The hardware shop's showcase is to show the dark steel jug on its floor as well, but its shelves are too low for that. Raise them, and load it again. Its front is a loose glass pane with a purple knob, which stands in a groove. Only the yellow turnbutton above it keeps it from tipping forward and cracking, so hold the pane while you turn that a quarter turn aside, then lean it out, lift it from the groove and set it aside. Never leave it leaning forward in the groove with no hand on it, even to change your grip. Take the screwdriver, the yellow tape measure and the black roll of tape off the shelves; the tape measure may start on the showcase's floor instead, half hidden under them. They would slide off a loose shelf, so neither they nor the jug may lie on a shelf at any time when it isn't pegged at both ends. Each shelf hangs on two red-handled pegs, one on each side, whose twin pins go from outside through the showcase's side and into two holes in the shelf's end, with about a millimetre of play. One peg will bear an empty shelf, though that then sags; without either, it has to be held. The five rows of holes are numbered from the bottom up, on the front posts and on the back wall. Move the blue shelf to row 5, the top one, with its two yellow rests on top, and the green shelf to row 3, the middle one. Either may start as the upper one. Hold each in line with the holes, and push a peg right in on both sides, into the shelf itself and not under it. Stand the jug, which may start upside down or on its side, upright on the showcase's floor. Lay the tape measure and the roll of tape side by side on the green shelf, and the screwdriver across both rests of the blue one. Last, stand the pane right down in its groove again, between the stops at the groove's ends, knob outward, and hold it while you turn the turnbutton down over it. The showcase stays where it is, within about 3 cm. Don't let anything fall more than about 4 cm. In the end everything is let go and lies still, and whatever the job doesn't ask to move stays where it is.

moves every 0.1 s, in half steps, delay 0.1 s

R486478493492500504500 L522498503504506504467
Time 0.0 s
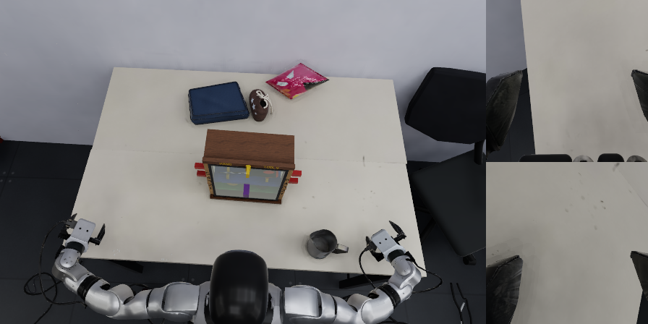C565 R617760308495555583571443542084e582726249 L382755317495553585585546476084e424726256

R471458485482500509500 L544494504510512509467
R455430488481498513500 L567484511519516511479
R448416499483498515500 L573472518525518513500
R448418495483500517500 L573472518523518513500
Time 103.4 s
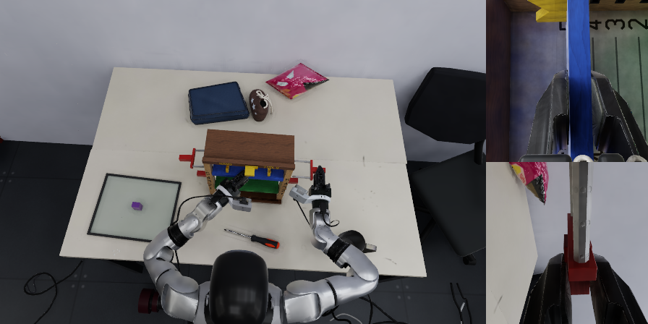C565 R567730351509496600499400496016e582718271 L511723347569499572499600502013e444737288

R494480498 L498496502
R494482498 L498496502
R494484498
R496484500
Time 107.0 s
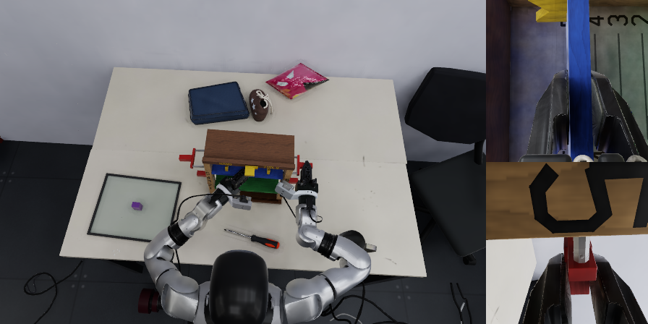C565 R555724352508498600500400498016e578718279 L511723348569499573499600502013e444737288

R484500499
R482498499
R482500501
R484500501
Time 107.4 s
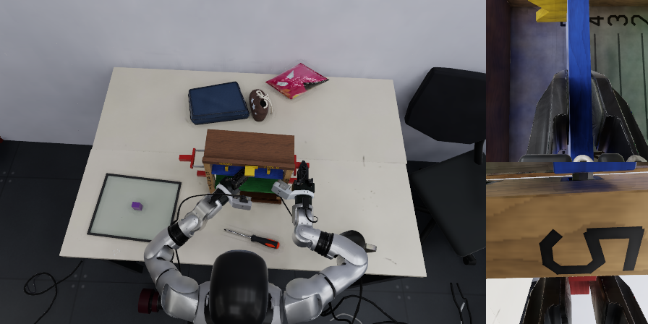C565 R552724352508499600500400499016e576719281 L511723348569499573499600502013e444737288

R484500501
R484500501
R484500499
R482500499
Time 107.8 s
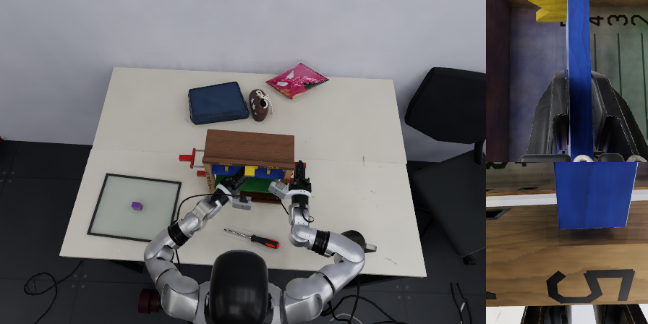C565 R550724352508498600500400498016e575719283 L511723348569499573499600502013e444737288

R482500499
R484500501
R484500501502494500500
R484500501502494500500
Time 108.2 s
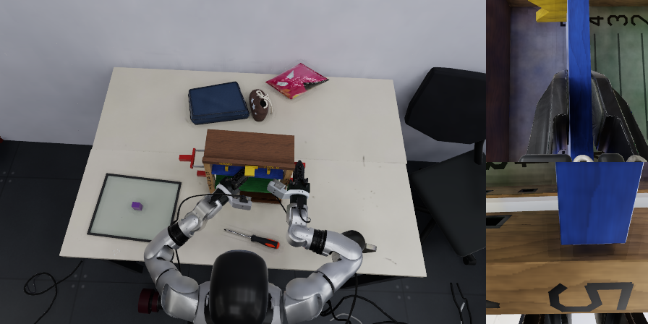C565 R550724352511498599499400498016e574719284 L511723348569499573499600502013e444737288

R484498501502494500500
R484500501502494500500
R484500501502494500500
R486500499500494500500
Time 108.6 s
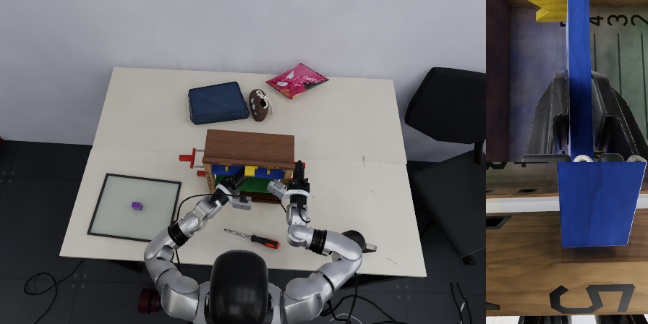C565 R550724352511498599498400498016e574720284 L511723348569499573499600502013e444737288

R486500499500494502500
R486500501500494502514 L500502500500500500533
R486500501500494502513 L500506500500500500533
R511500479500488500508 L500510500500500502526
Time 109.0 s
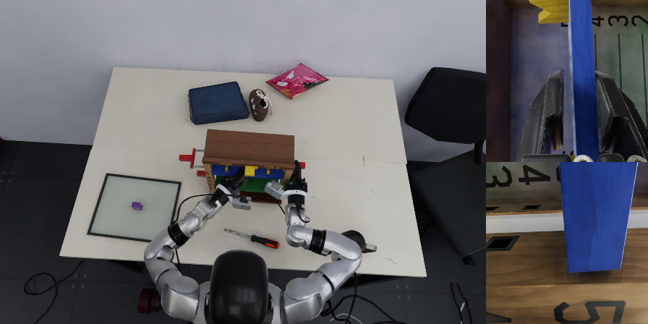C565 R547724352506498600500400498024e575719283 L511723348569499572499600503029e444737288

R524500459500476498500 L500514500500498502507
R519496449502468500500 L498514502
R506494452502466502500 L496514502
R487494451500474504508 L496510502
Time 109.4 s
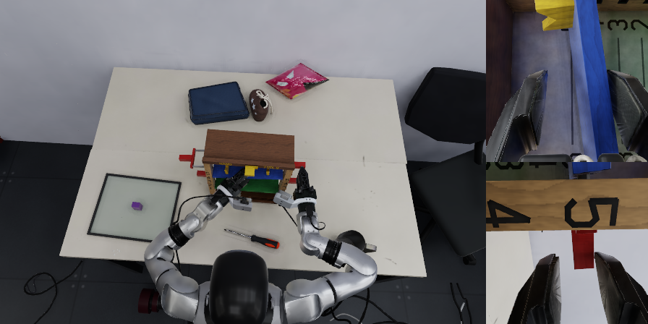C565 R551725346494498600497400498028e581716274 L511723347569497572500600504045e444738288

R475490445502482504508 L496510502
R457494442502482504505 L481510485
R453500440500482502500 L466510464
R468502460500488500500 L468502470
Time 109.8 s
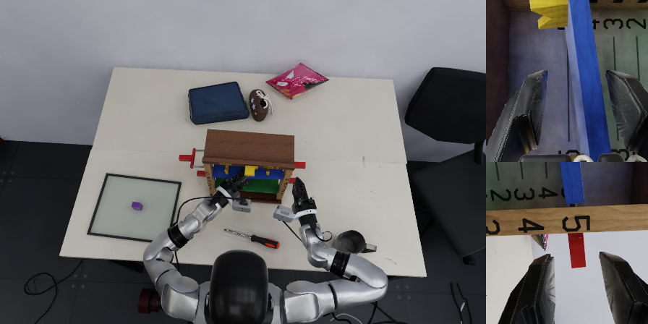C565 R545723335478497598501400497036e584712267 L509725345569499572499600502045e442738285

R459506478500484498500 L460492468500494500500
R448510493500480496500 L446494465500488500500
R448512497498478496500 L446498465500486500500
R444516499496476496500 L441490479502478498500
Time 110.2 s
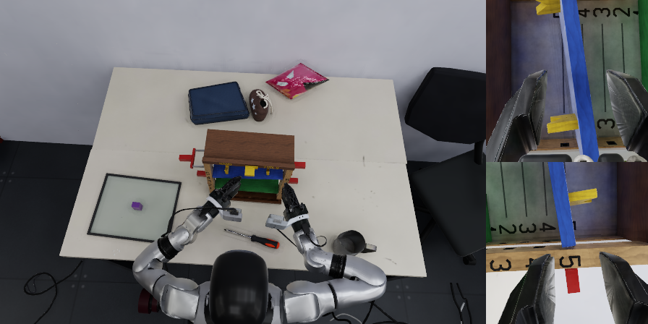C565 R536723333467495594502400495036e584713268 L502725339566500575498600502045e437738279

R438518503496474496500e487528523 L430490494502470500500
R442516503496476496500e487530521 L434494499502470502500
R447514515498478496500 L432494505502470502500
R441510527500474496500 L426496508500466502500
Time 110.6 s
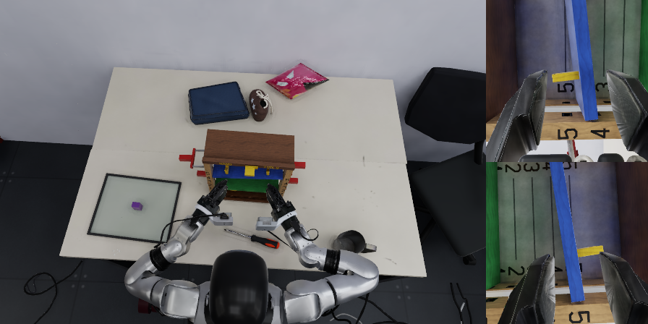C565 R525724333452496588502400497036e581717272 L492724337554499584499600502045e433738271

R447510527500478498500 L430500510500468502500
R477518517496488496500 L426496510502466502500
R498514508496498496500 L418500510500464502500
R506510504 L432500507500470502500
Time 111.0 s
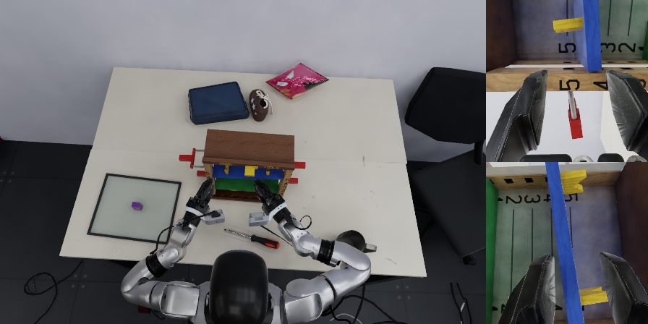C565 R516724337441495581502400495036e579720277 L480724338538498593499600502045e431738267

R508508504 L433498515500470502500e503508486
R508508506 L433500521500470502500e506510494
R508506506 L433504523498470502500
R506506504 L447506529498476504500
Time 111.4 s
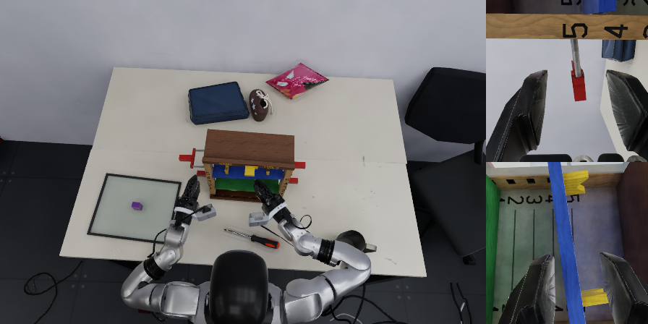C565 R516724337441496581501400496036e579719277 L469723341522498598499600503045e431739265

R504504502 L463506530498482502500
R504504502 L472506531498486502500
L477512525496488502500
L483514521494492502500
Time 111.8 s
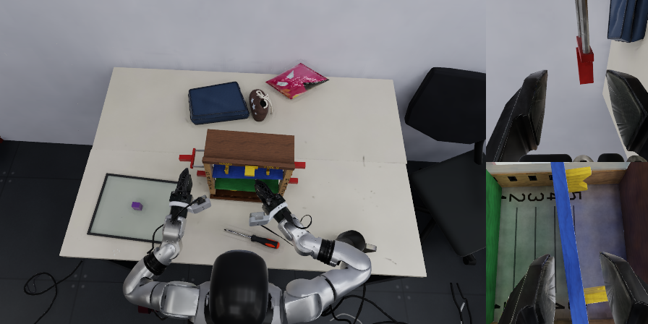C565 R517725337442497581501400496036e579719277 L463722346512497599499600504045e432739267

L485512517494492502500
L487510515496494502500
L487512515496494502500
L487512515496494502500
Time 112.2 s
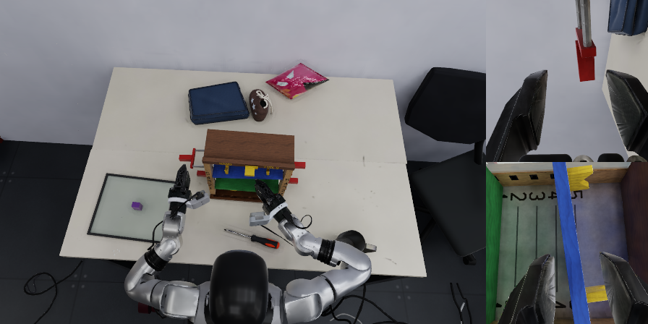C565 R517725338442497581501400497036e579719277 L461723349509498600499600503045e433739269

L493508512
L494510506
L496510502
L498510500
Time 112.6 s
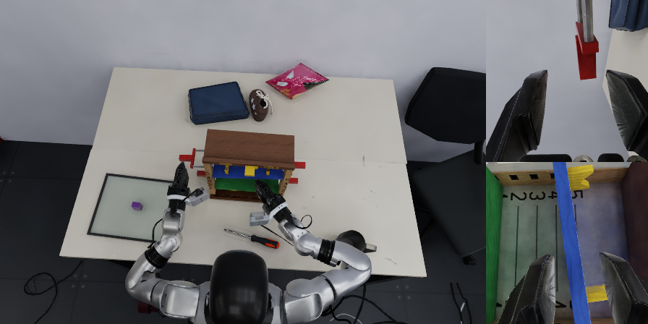C565 R517725338442497581501400497036e579719277 L460723351507498600498600502045e433739270

L498510500
L498510500
L498508500
L498506500
hold
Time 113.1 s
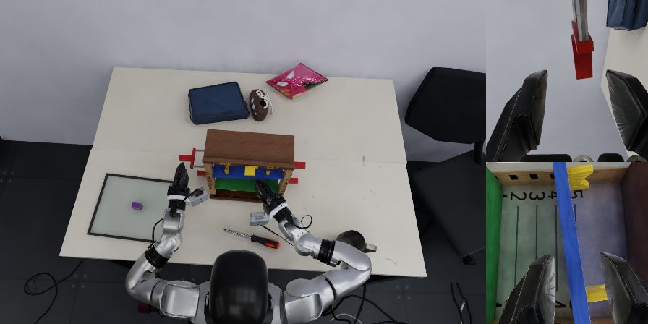C565 R517725338442497581501400497036e579719277 L460724351507499600498600501045e433739270

hold
hold
hold
R491500510 L501500512
R483500521 L501500524
